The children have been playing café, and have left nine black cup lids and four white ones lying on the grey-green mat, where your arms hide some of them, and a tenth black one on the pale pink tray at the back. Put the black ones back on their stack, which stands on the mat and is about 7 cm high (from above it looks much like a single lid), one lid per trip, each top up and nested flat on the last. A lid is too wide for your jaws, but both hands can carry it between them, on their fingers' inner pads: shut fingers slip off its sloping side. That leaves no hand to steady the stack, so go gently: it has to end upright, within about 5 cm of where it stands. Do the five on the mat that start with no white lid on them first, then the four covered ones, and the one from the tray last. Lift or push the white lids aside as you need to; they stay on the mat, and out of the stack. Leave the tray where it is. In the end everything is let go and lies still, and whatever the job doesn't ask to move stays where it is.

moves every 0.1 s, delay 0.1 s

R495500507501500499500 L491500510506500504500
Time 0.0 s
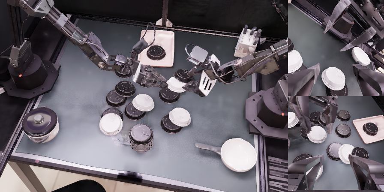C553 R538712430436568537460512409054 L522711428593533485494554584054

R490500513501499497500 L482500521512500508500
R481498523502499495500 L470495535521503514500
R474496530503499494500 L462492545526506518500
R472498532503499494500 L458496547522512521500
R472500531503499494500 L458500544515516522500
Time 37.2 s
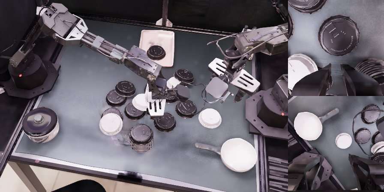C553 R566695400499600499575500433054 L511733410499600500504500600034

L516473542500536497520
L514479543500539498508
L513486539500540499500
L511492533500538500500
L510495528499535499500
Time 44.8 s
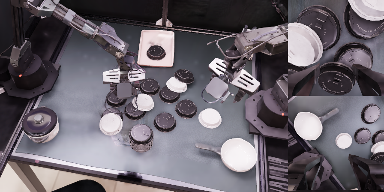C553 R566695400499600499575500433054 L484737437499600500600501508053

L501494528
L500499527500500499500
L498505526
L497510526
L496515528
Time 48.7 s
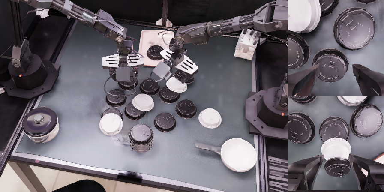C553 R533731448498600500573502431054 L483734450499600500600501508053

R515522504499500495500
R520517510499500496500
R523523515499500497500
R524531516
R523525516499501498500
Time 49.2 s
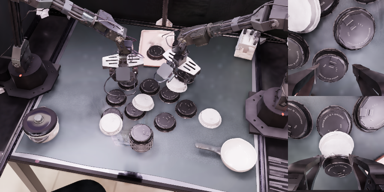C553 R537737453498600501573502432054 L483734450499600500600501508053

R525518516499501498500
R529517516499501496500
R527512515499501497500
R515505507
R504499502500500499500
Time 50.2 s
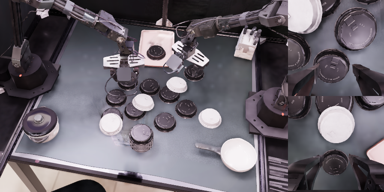C553 R546732458499600501572501431054 L486733449498600500600502507053

R516458467 L548488480499503498500
R515455466 L548494479500504499500
R515460467 L546500480500504499500
R512481475500500499500 L535510484500503500500
R509499483 L524515489
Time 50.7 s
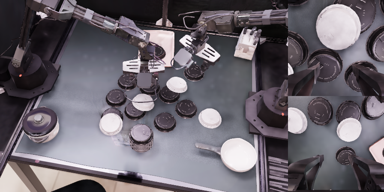C553 R550714446498600501572502431054 L504735442498600500600502502053

R506508490 L514509494
R505508494 L509500497
R503506496 L506494498
R503506496 L505493498
R504506496 L505493498
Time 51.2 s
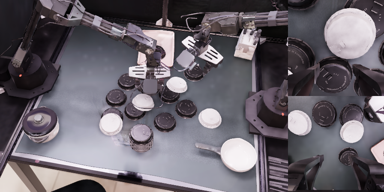C553 R551715445497600501572503431054 L507738441497600500600503502053

R503506496 L504494498
R502504497 L503495499
R501503498 L502496499
R502503499 L501497499
R501503500 L501497500
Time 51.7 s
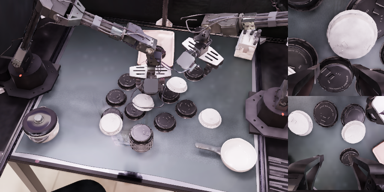C553 R552716444499600501572502431054 L507737440498600500600502502053

L501497500
L501497500
L500498501
L500498500
hold
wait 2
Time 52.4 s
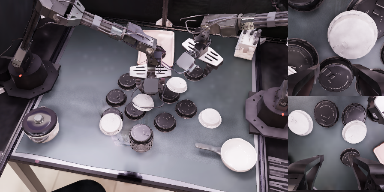C553 R552716444499600501572501431054 L508737440499600499600501502053

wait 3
L496515503501501502500
L492529505501501504500
L493522514501501503500
L495512522501501502500
L497507529
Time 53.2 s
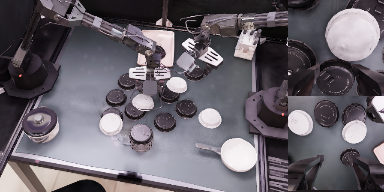C553 R552716444499600501572501431054 L507740442499600500600501499053

L498506532
L500500519
L502495507500500500500
L502482498
L502470495
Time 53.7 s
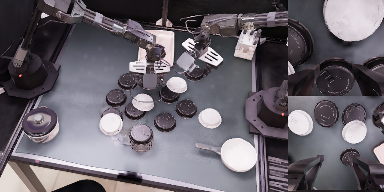C553 R552716444499600501572501431054 L507739449498600500600502501053

L489478488500493500500
L477491484500485501500
L464499477501474502500
L458500473501467502500
L458500472501463501500
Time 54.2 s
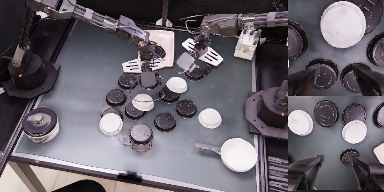C553 R552716444499600501572501431054 L497733441498600500595502531053

L461501474501462500500
L467505478500465500500
L470509482500468500500
L478515487500475500500
L484519490500481500500
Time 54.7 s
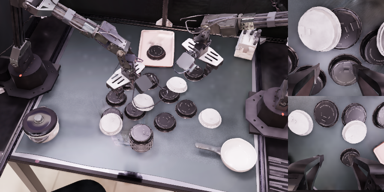C553 R552716444499600501572501431054 L484733431500600499565501576053

L491515495500489501500
L494510499501496501500
L496507502
L497506502
L497506502
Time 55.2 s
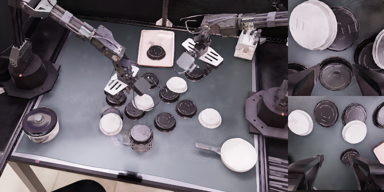C553 R552716444499600501572501431054 L482736430500600499558501581053

L498505501
L498505501
L498504500
L499504501
L499504501
L498504501
L499502500
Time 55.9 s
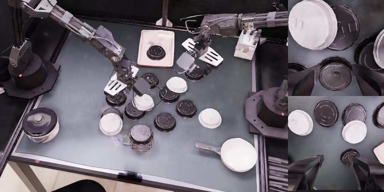C553 R552716444499600501572501431054 L482736430500600500558500581053

hold
hold
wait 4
L501505502499499499500
L502509504
L493509510
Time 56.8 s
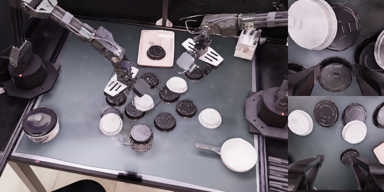C553 R552716444499600501572501431054 L482738430500600500558500581053

L485505515
L482501519
L482496519
L482495518
L481496518
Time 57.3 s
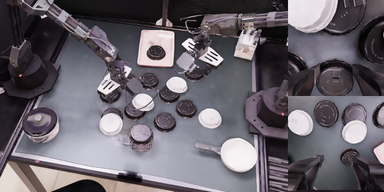C553 R552716444499600501572501431054 L473741436499600500558501582053

L481497518
L481497518
L491493511
L500490504
L505478499
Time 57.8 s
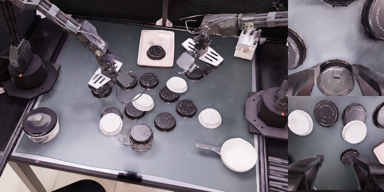C553 R552716444499600501572501431054 L466741441499600500557501582053

L508466497
R498498496501506505500 L513470495496499495500
R496497493503512510500 L515481494492497493500
R491500478505522516500 L526486486487495490500
R486503464506528520500 L538484481483493488500
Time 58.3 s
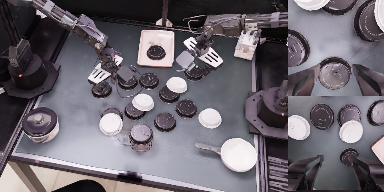C553 R550715442489599505559510420054 L470733438503600492556505583053

R484506457506527520500 L544481477483492488500
R485507458505524518500 L544482476484493489500
R487510461505521515500 L540485477486494490500
R488512464505519513500 L538486479487494490500
R486509465506518513500 L538487480487494491500
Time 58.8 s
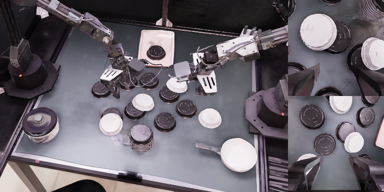C553 R543718423468593520513525404054 L486727427519594471549516585053

R485507467506517513500 L538488480487495491500
R487510466506518513500 L536490479488495491500
R489514466506519512500 L536492479488495491500
R490517467507519512500 L535497479488494491500
R489517469507518512500 L533501480488494492500
